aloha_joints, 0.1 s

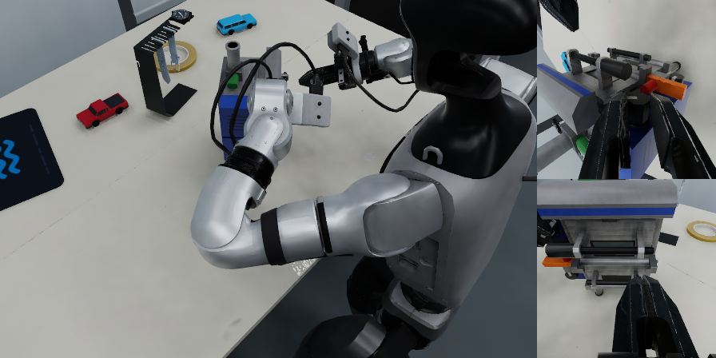R joints -15 -44 -8 -37 50 52 13, 311 -112 152, 74 58 -34, 62 -79 0, 0. L joints -72 57 -51 -33 13 24 -62, 289 6 164, 40 -51 -76, -46 61 -65, 18. Camera -78 437 711, 40 -46 -79, -75 -66 0
[-1.250, 1.002, -0.884, -0.582, 0.235, 0.414, -1.080, 0.22, -0.263, -0.775, -0.141, -0.646, 0.870, 0.902, 0.228, 0.00]

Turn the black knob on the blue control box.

[-1.416, 0.903, -0.946, -0.425, 0.178, 0.428, -1.285, 0.16, -0.263, -0.775, -0.141, -0.646, 0.870, 0.902, 0.228, 0.00]
